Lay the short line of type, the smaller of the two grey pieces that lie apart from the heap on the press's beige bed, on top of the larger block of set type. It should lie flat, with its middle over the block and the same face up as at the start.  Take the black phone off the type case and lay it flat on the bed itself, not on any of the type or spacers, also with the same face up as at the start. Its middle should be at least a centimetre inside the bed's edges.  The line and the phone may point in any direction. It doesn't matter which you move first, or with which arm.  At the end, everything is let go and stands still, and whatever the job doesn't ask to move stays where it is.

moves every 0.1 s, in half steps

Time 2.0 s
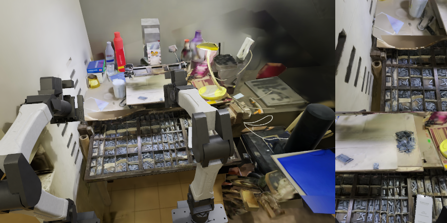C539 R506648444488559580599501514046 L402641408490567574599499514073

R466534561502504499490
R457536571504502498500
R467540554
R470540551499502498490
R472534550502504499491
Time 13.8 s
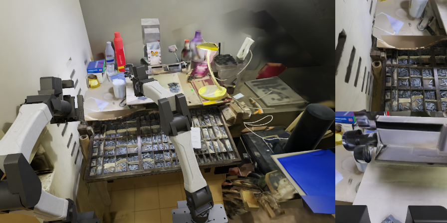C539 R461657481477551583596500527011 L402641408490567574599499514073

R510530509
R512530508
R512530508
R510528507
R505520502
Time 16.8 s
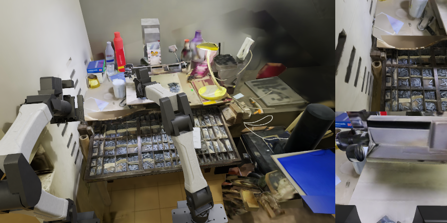C539 R464657481476546585597502526023 L402641408490567574599499514073

R565446421496530535500
R583456406488538547500
R605478401483548556500
R614492401482554563500
R613526415484554566500
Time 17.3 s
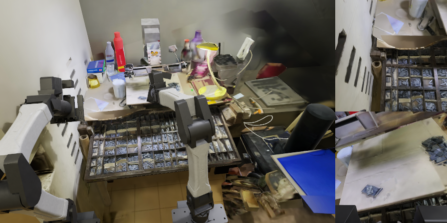C539 R482654460485549586595530500023 L402641408490567574599499514073

R608554428486554567500
R603586441487550565500
R596606444486546563500
R588610448487542560505
R587606448490540561505
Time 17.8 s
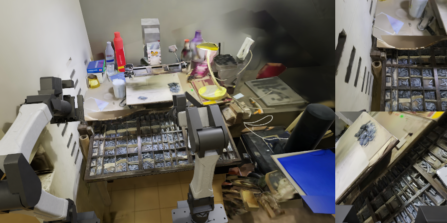C539 R506673449497551586572561466026 L402641408490567574599499514073

R586600451492540561505
R586602451490540561500
R585616449487538560500
R582632444484536562500
R576634440483534560500
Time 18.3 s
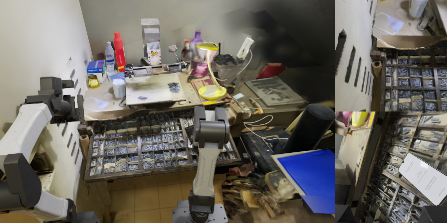C539 R527693442505552585534579449029 L402641408490567574599499514073

R573624442485534559500
R557604451487528554500
R546586456488524547500
R527562466493516538505
R518544472496512530505
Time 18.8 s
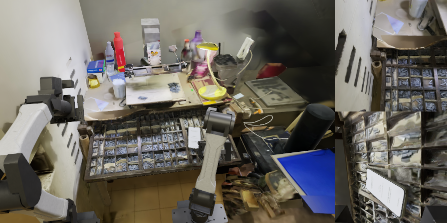C539 R541711434507559580501581441033 L402641408490567574599499514073

R504528481498506521500
R495516485498502514500
R491508489498500510500
R492508488499500507500
R494508487
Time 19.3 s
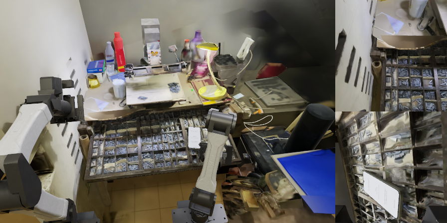C539 R542713434506559580495581441034 L402641408490567574599499514073

R494510487
R495510489
R497506493
hold
hold
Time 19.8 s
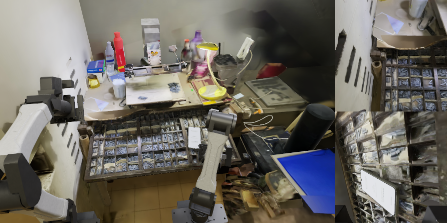C539 R541714432504560580493580440034 L402641408490567574599499514073

hold
hold
R504510509
R505520517
R507528530499498498500
R512524547
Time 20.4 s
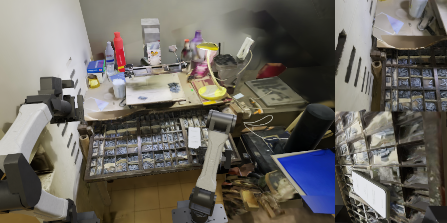C539 R541719431503563578492578438034 L402641408490567574599499514073

R512506547507498497500
R507508541507498497500
R505510537507498497500
R503512536505498498500
R501510532505498498500
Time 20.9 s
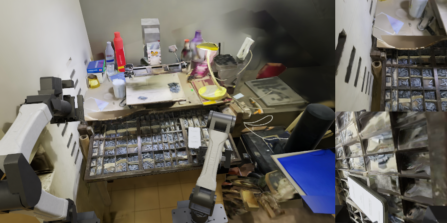C539 R542724436504562578492578438034 L402641408490567574599499514073

R502506530507498497500
R502506530507498497500
R501502526505498498500
R501500526505498498500
R500500529507498497500
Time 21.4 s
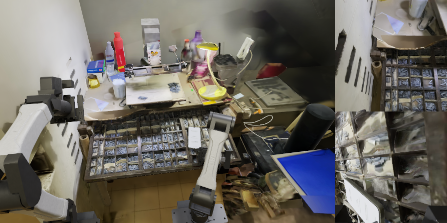C539 R543727437504562579492579439034 L402641408490567574599499514073

R499504527507498497500
R497502523505498498500
R496498521
R497498523
R497498523
R497498523
R497498523
R497498523
R497498523
R497498523
R497498523
R497498523
R497498523
R497498523
R497496532507500497500
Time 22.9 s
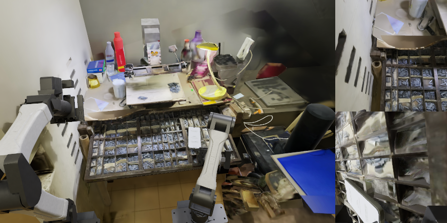C539 R543727438504560580492580440034 L402641408490567574599499514073

R495494544512500497500
R492494552514500498500
R500500500500500500500
R500500500
R499500492
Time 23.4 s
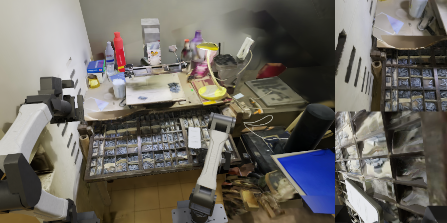C539 R543728438503559581490580441034 L402641408490567574599499514073

R499500492
R498500496
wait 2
R498486501502496495500
R497474499500494491500
R497470512502494490500
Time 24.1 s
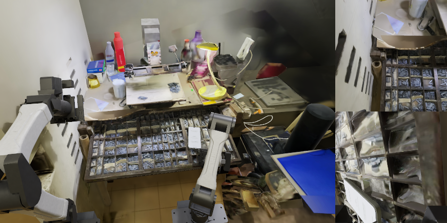C539 R543728436504560580490580440034 L402641408490567574599499514073

R494466527503494492500
R498466534506496493500
R499468542509496491500
R502470549511498491500
R505474550511498491500
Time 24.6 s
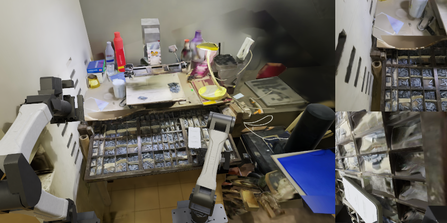C539 R542727437502562579492579439034 L402641408490567574599499514073

R504478544509498491500
R505488535508500492500
R503496531506500493500
R501502528504500494500
R502502525504500494500
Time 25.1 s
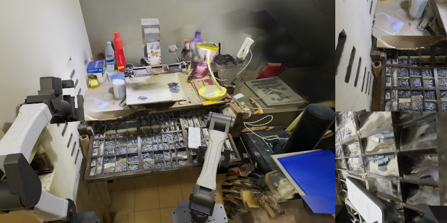C539 R542727440503560580493580440034 L402641408490567574599499514073

R502500523505500496500
R503496523505500496500
R503496523504500494500
R503496523504500494500
R503496523504500494500
R503496523505500496500
R503496523505500496500
R503496523504500494500
R503496523504500494500
R503496523504500494500
R503496523505500496500
R503496523505500496500
R503492523507500495500
R503488523508500494500
R503484523511500495500
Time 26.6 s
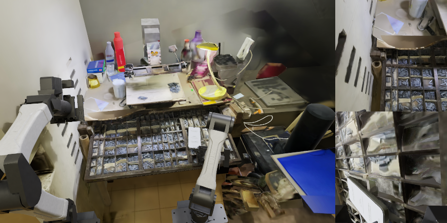C539 R542726440503559581493581441034 L402641408490567574599499514073

R503484521511500495500
R503492521511500495500
R502498523509500496500
R499504527510500498500
R500500535513500499500
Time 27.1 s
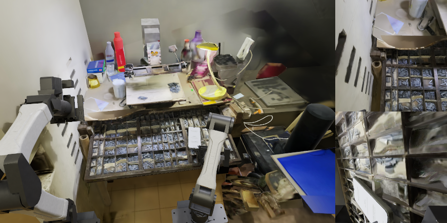C539 R543726442504554584495584447034 L402641408490567574599499514073

R499496542514500498500
R496496539514500498500
R493494538513500499500
R494496536510500498500
R495494537510500498500
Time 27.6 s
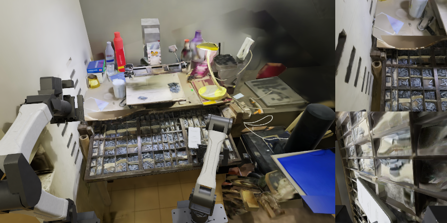C539 R542726446504548588495588452034 L402641408490567574599499514073

R497494538512500497500
R497494532510502498500
R496496526506502499500
R496494521
R499492522
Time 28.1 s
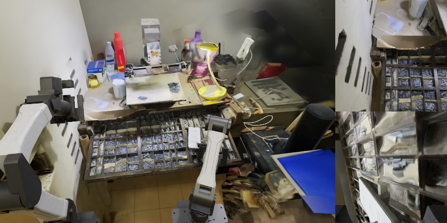C539 R542726448503546589495589454034 L402641408490567574599499514073

R501492522
R501492522
R500494515
R500498509
R501498506
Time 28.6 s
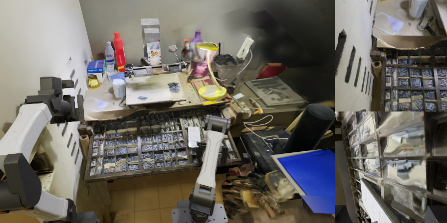C539 R542726450505544590495590456034 L402641408490567574599499514073

R500498504
hold
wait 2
R498498501500498500493
R498496501500498500493
R498496501502498499470
